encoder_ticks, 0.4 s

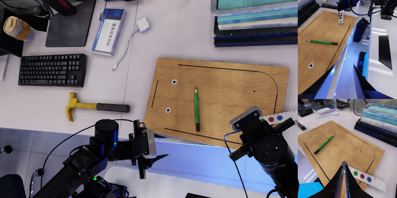R joints 37 68 21 15 0 0, 265 -96 84, 66 51 -55, 62 -79 0, 4. L joints -19 53 21 -22 35 43, 172 135 72, 21 -71 -67, -96 -28 -1, 46. Camera 156 -177 830, 18 44 -88, 14 -90 -42
2472,2824,2285,2221,2043,2047,4,1830,2653,2282,1801,2450,2540,46

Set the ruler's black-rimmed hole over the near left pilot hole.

2347,2804,2364,2119,1983,2010,0,1640,2836,2456,1817,2302,2423,46
